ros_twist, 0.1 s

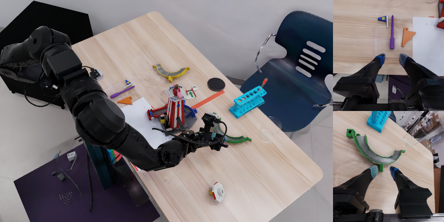R 422 -200 49, 79 -3 -61, 27 -88 38, 31. L 146 249 49, 67 -2 -74, 1 -100 3, 35. Camera -98 -572 1094, 33 47 -82, 83 -56 1

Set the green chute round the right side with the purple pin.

right_twist: {linear: {x: 0.000, y: 0.000, z: 0.000}, angular: {x: 0.00, y: 0.00, z: 0.00}}
right_gripper: {position: 0.032}
left_twist: {linear: {x: 0.000, y: 0.000, z: 0.000}, angular: {x: 0.00, y: 0.00, z: 0.00}}
left_gripper: {position: 0.036}
